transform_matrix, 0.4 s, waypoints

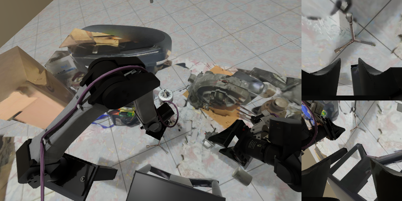R 227 -146 285, 35 61 -71, -24 -67 -70, 76. L 235 110 117, 15 -5 -99, -20 -98 2, 33. Camera 83 -15 821, 43 27 -86, 29 -94 -15
right matrix: 0.906 -0.240 0.348 0.227 -0.413 -0.673 0.613 -0.146 0.087 -0.699 -0.709 0.285; gripper: 0.076
left matrix: 0.968 -0.199 0.154 0.235 -0.192 -0.980 -0.053 0.110 0.161 0.022 -0.987 0.117; gripper: 0.033

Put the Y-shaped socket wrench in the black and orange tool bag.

right matrix: 0.907 -0.241 0.346 0.227 -0.413 -0.673 0.613 -0.146 0.085 -0.699 -0.710 0.285
left matrix: 0.987 -0.046 0.155 0.228 -0.048 -0.999 0.008 0.101 0.154 -0.015 -0.988 0.074; gripper: 0.034
